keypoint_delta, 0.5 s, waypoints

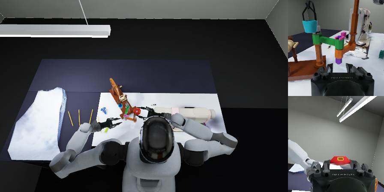R -54 1064 483, -97 -9 22, 23 -23 95, 54. L -209 1325 515, 87 30 39, 40 1 -92, 37. Camera 1427, 0 87 50, 100 0 0

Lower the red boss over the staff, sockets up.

R467533498527440587521472506 L500500500502499496498499505
